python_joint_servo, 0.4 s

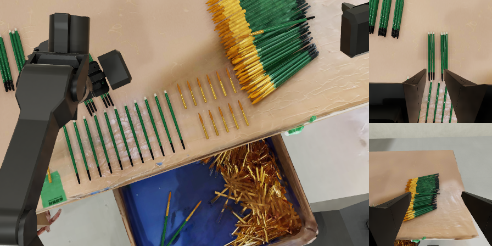R joints 0 69 75 -45 -1 1, 352 -308 280, 77 1 -64, 0 -100 -2, 86. L joints -22 116 95 -51 -10 -27, 439 164 89, 36 4 -93, 12 -99 1, 28. Camera 138 58 805, 23 -8 -97, -32 -95 0
right.servo_j([0.002, 1.213, 1.303, -0.780, -0.010, 0.014])
right.gripper.move(0.086)
left.servo_j([-0.386, 2.022, 1.664, -0.885, -0.171, -0.478])
left.gripper.move(0.028)

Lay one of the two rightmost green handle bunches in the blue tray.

left.servo_j([-0.417, 2.256, 1.899, -0.998, -0.136, -0.543])
